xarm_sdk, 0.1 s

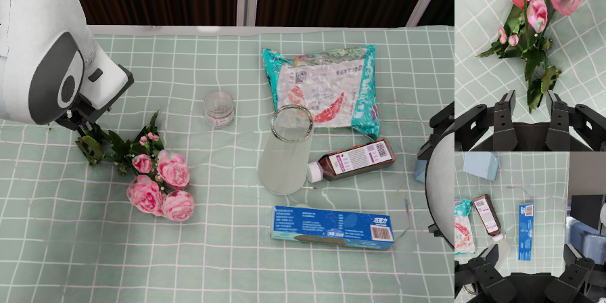R 336 -248 305, 0 2 -100, -100 1 0, 85. L 526 244 122, 4 7 -100, -83 56 0, 41. Camera 169 -9 775, 41 2 -91, 4 -100 0
right.set_servo_cartesian([335.9, -247.8, 304.6, 180.0, 1.3, -90.4])
right.set_gripper_position(850)
left.set_servo_cartesian([526.2, 243.5, 122.5, 179.8, 4.7, -124.1])
left.set_gripper_position(411)

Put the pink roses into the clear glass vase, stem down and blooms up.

left.set_servo_cartesian([529.5, 245.1, 93.6, 180.0, 4.9, -124.1])
left.set_gripper_position(413)
